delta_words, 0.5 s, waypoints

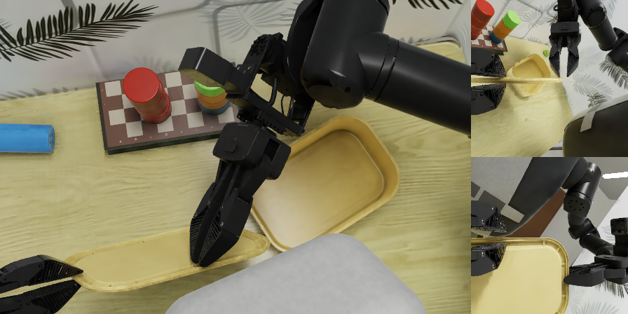R -39 795 44, -42 3 -91, -52 81 27, 15. L -194 809 18, 83 50 25, 6 36 -93, 7. Camera 1119, 0 98 20, 100 0 0

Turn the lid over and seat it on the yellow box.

R right 18 up 38 away 56 tipaway 0 open 1 L tipaway 0 close 7
